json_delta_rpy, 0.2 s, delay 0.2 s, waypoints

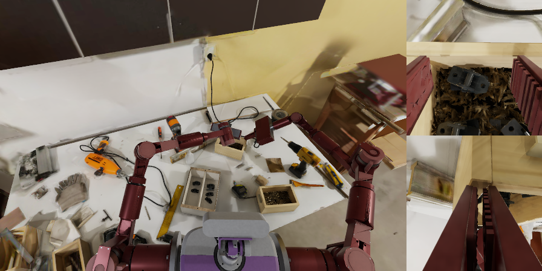R 663 -174 104, 7 74 -67, -100 10 0, 2. L 676 -61 116, 52 -18 -83, -33 -94 0, 47. Camera -104 72 1037, 64 1 -77, 2 -100 0

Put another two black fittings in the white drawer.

{"right": {"position": {"x": -1.1, "y": -1.8, "z": -2.0}, "rotation": {"roll": -0.6, "pitch": 0.1, "yaw": 0.3}, "grip": 0.04}, "left": {"position": {"x": 4.0, "y": -1.9, "z": -4.0}, "rotation": {"roll": -0.1, "pitch": -0.4, "yaw": -0.1}, "grip": 0.59}}
